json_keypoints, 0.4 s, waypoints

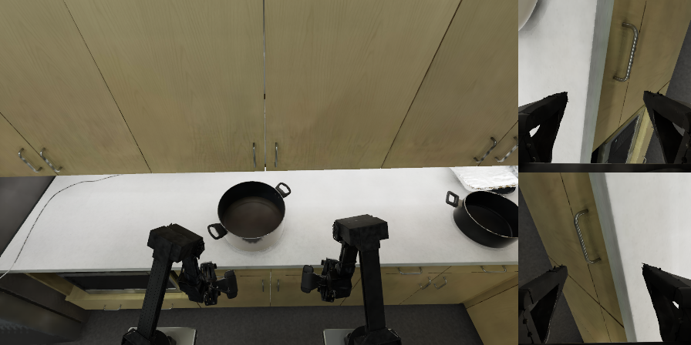R 292 -256 38, 57 4 -82, 81 -19 55, 75. L 290 184 35, 58 -9 -81, -81 -15 -56, 75. Camera -90 -21 1077, 67 1 -74, -1 -100 -3
{"right": {"points": [223.2, -261.2, 136.0, 253.2, -247.1, 11.2, 330.4, -265.6, 64.1]}, "left": {"points": [220.9, 194.6, 132.6, 251.7, 176.6, 8.5, 329.2, 190.6, 62.4]}}

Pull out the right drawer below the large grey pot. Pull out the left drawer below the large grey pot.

{"right": {"points": [244.4, -252.8, 24.2, 254.4, -253.7, -104.6, 340.0, -253.3, -62.6]}, "left": {"points": [239.5, 176.8, 19.1, 255.5, 175.8, -109.0, 339.1, 175.0, -63.1]}}
